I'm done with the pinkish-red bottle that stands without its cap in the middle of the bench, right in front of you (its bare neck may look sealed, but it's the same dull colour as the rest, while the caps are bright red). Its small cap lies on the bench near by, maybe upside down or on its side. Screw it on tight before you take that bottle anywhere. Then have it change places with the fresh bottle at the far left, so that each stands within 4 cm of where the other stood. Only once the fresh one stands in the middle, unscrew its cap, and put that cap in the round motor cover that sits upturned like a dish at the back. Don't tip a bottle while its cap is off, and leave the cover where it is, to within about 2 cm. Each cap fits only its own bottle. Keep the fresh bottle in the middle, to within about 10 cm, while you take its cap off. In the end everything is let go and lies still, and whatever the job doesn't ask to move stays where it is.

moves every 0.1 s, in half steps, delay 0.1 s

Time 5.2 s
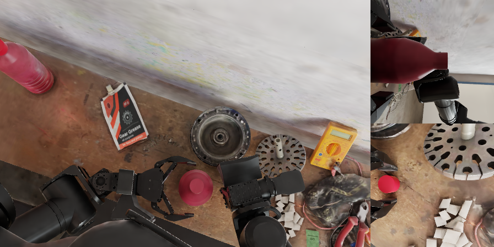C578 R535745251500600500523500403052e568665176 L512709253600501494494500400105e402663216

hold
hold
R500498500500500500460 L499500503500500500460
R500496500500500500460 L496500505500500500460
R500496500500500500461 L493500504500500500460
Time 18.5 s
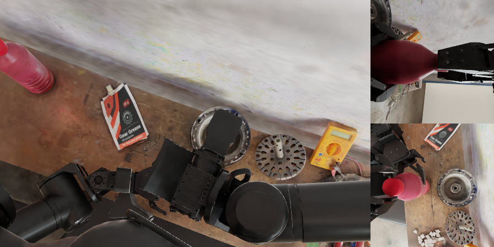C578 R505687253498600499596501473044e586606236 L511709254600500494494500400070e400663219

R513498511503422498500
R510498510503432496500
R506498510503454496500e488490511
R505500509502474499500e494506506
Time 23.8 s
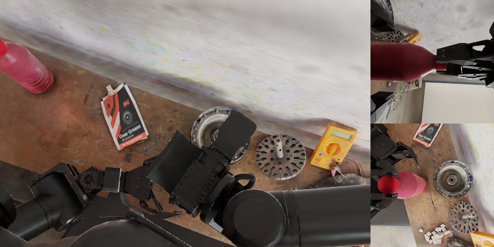C578 R507687254501600499581499441031e586611235 L501709254600500494494500400105e395659219

R498464501e501474506 L381504525500486500500
R497448506 L376506544498474501500
R498440508 L378506557499464503500
R499432507 L379502563499460503500
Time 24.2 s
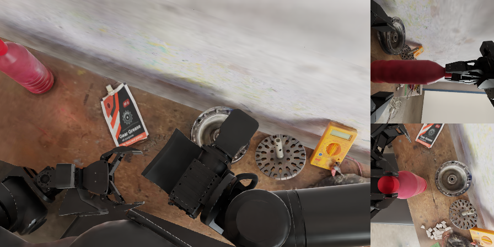C578 R507679254501600499581498441031e586607236 L477708263599499512512500401105e387653218

R499426507 L379502566499460503500
R496432514504496503490 L380502567499458503500
R495442519504490503490 L380502567501458502500
R494458531503480501490 L380502565500458500500
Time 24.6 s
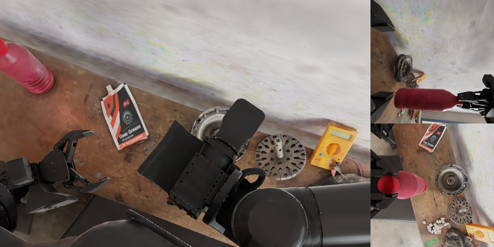C578 R506667255500600498583499444031e587602236 L452708278591500541541500409105e383648214

R494470542503472501490 L381502566498458501500
R494484558503462501490 L382502564499458503500
R493492566503454501490 L381500566501458502500e508502486
R492494576503448501490 L379500566500458500500
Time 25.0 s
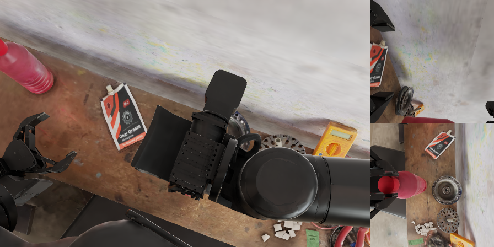C578 R505664264501600499596499471031e586599237 L428708292574500567567500426105e383648213

R489494579503444501490 L378500568500458500500
R490494577503448501490 L387498565501460502500
R492494571501452502490e450462537 L396498560501462502500
R493494561501460502490e450458533 L416498547500470500500
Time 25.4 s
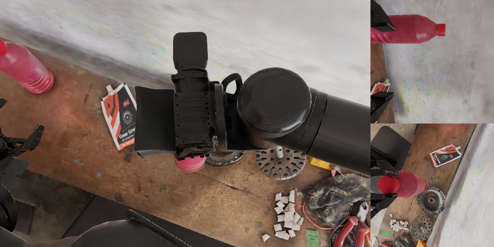C578 R502664277499600499599501512031e578596243 L404708305551501586586500449105e384648212

R498492554502466499490 L433498540500476500500
R499496544501474497490 L456500527500484500500
R494496535502480499490 L471498518500490500500
R494496522501486502490e475476512 L486500508
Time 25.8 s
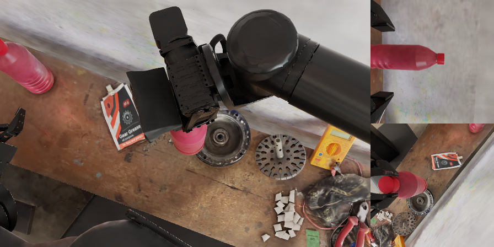C578 R502664285501600500594499533031e570592248 L394708311540501592592500460105e384649213

R494494515501492502490e481474506 L495498503e507506496
R501492511
R504496507
R501496502
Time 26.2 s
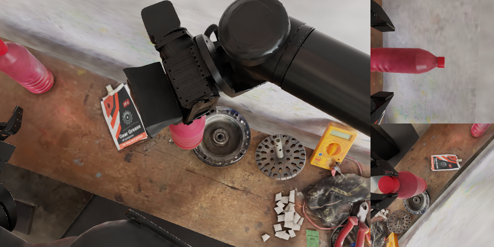C578 R502663287501600500593499537031e567590249 L393708311540501592592500460105e385650213

R498496501
R498496501
R498496501
R498496501
R498496501
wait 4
L505500513
L510500526
L523498554
L531498572
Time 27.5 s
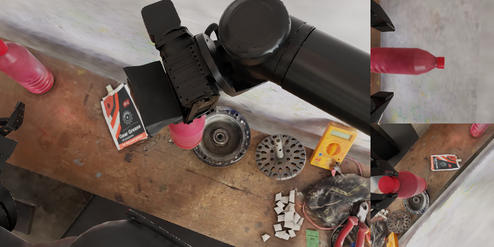C578 R501663287500600500593500537031e567589249 L395708317539501592592500461105e385651216

L534494577
L531496572
L524500551
L516500532
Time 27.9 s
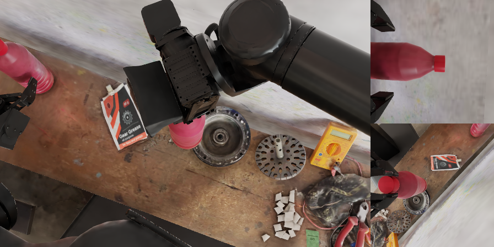C578 R501663287500600500593500537031e567589249 L401707331540500592592500460105e385653222

L505502513
L501500506
hold
hold
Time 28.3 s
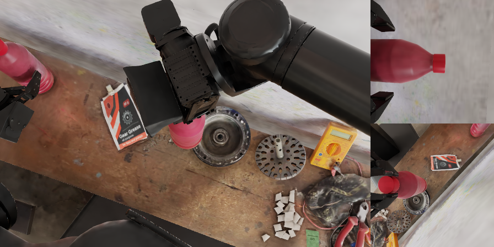C578 R501663287500600500593500537031e567589249 L402708333540500592592500460105e386654224

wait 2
L499500498500500500460
L499500498500500500460
L499500498500500500460
L500500500500500500460
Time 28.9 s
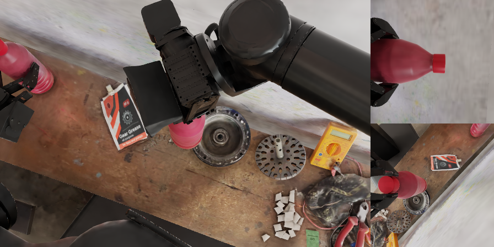C578 R501663287500600500593500537031e567589249 L402708333539501592592500461071e386654224

L500500500500500500460
L500500500500500500460
L500500500500500500460
L500500500500500500460
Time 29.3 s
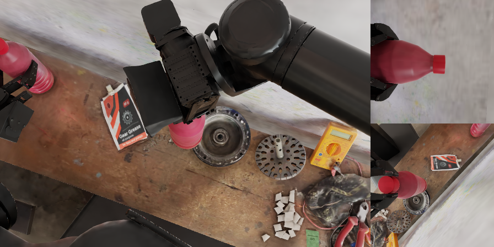C578 R501663287500600500593500537031e567589249 L402708333539500592592500461068e386654224

hold
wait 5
L500490500
L500480500
L506458494
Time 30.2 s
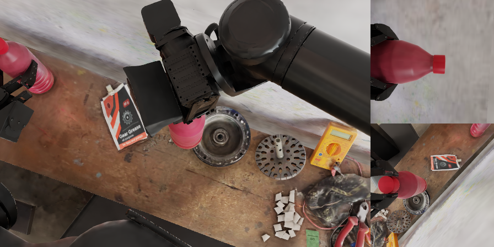C578 R501663287500600500593500537031e567589249 L402708332539502592592499461068e384652223

L510434497504504500490
L533434486506510499490
L549448473506512499490
L579472449503518498490
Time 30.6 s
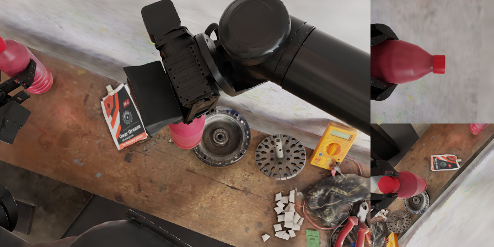C578 R501663287500600500593500537031e567589249 L408699328544502590590500456068e379645219

L594482438503522498490
L610484430503526498490
L610482430505524497490e513500465
L611480429504524495490e517504465
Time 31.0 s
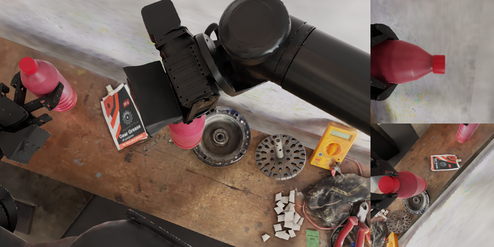C578 R501663287500600500593500537031e567589249 L429698314559503581581500441068e379643214

L610484427503524496490
L610482427503526496490
L612484426503526496490
L613484428504524495490
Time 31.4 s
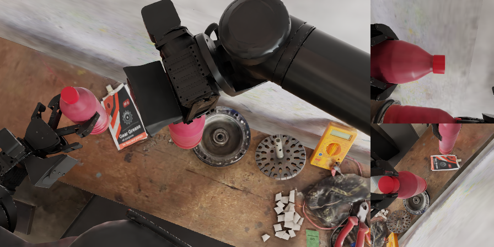C578 R501663287500600500593500537031e567589249 L452698298573503568568500427068e381644209

L613484428504524495490
L612482430503526496490
L612480430502526495490
L614478429503524494490e530522483
